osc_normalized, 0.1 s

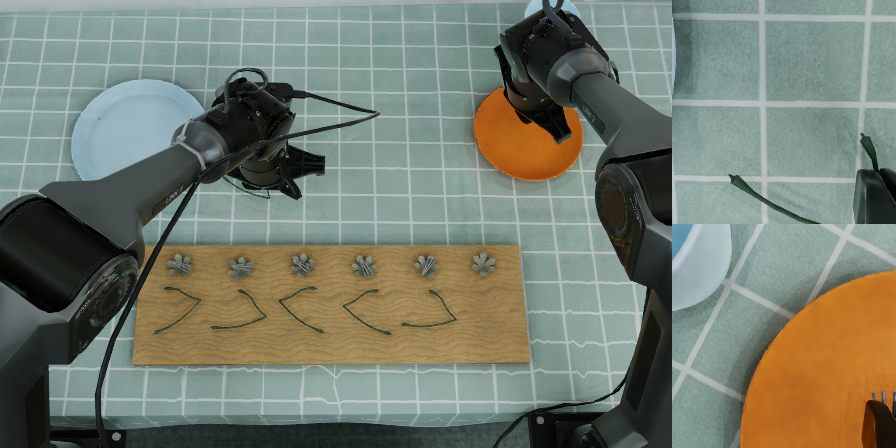R 439 -285 41, 15 -31 -94, -90 -43 0, 5. L 351 69 33, 13 0 -99, -6 -100 -1, 1. Camera -2 10 847, 34 -3 -94, -3 -100 2

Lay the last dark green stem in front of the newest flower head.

[-0.150, 0.057, 0.027, 0.003, 0.006, 0.116, 1.00, -0.002, 0.002, 0.028, 0.000, 0.000, 0.000, 1.00]
